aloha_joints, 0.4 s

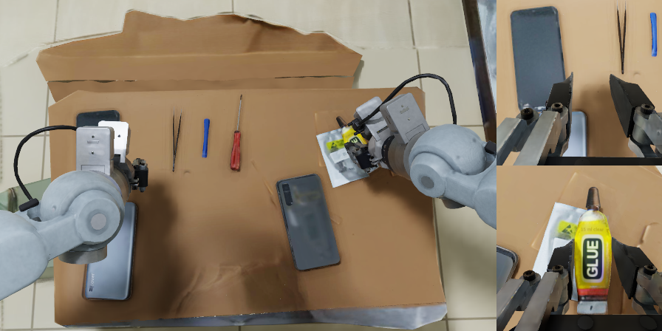R joints 16 30 -75 100 95 -30 21, 530 -225 41, 46 21 -86, 41 -91 0, 32. L joints -25 -39 77 -111 -124 19 -53, 519 150 112, 49 -9 -87, -19 -98 0, 31. Camera 118 16 1211, 32 -4 -95, -14 -99 0
[-0.442, -0.676, 1.340, -1.940, -2.158, 0.333, -0.916, 0.33, 0.272, 0.529, -1.311, 1.744, 1.657, -0.516, 0.361, 0.35]

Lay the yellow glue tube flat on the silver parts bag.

[-0.442, -0.676, 1.340, -1.940, -2.158, 0.333, -0.916, 0.33, 0.236, 0.578, -1.304, 1.779, 1.756, -0.459, 0.526, 0.23]
